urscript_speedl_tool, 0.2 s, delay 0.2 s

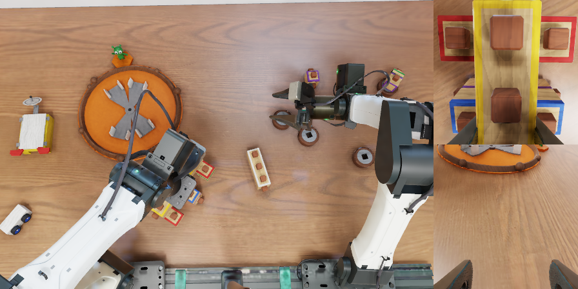R 144 826 381, -93 33 18, 15 -13 98, 54. L -88 789 182, 15 96 25, 84 0 -54, 31. Camera 887, 0 95 32, 100 0 0

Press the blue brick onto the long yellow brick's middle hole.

speedl(in_tool([0.000, 0.000, 0.000, 0.00, 0.00, 0.00]), a=5) # right
rq_move(103) # right
speedl(in_tool([0.014, 0.002, -0.033, 0.00, 0.01, 0.00]), a=5) # left
rq_move(255) # left
